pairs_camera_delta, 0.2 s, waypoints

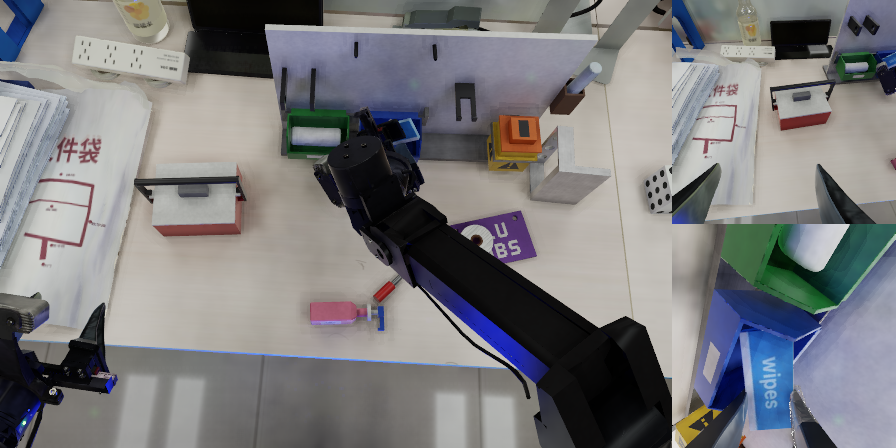R 87 -124 744, 22 -63 74, -44 -74 -50, 32. L -282 89 550, 12 -66 74, 99 14 -4, 68. Camera 759, 1 -31 -95

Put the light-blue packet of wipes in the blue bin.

R: position x=+0 y=+1 z=-1 rotation rx=+0.0 ry=+0.0 rz=+0.0 grip=+11 | L: position x=+0 y=+0 z=+0 grip=+7
